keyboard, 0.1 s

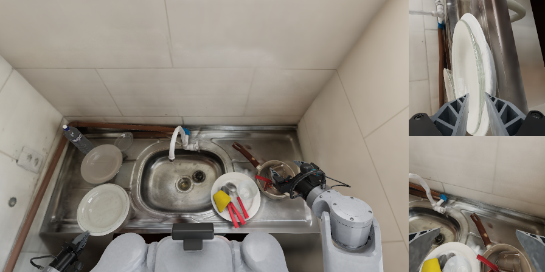R 263 672 254, -25 59 77, 95 0 31, 82. L -494 1023 83, 33 39 86, -11 92 -37, 17. Camera 1082, 1 88 48, 100 -1 0

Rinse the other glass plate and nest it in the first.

L> d1 w4
